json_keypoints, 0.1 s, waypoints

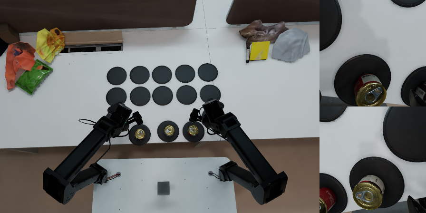R 241 -188 113, 26 19 -95, -36 -89 -27, 87. L 234 154 103, 25 -20 -95, 36 -89 28, 88. Camera 11 1 1098, 30 1 -95, -2 -100 -1
{"right": {"points": [210.1, -210.1, 226.3, 260.2, -140.0, 127.2, 222.0, -235.5, 98.0]}, "left": {"points": [204.8, 177.2, 216.6, 254.0, 105.9, 117.7, 214.9, 201.5, 87.8]}}

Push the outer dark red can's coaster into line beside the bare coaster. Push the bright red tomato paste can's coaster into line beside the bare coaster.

{"right": {"points": [179.5, -171.1, 205.6, 185.5, -113.5, 87.6, 181.2, -220.8, 83.9]}, "left": {"points": [172.1, 131.2, 200.3, 179.2, 74.0, 82.1, 171.5, 181.2, 78.8]}}
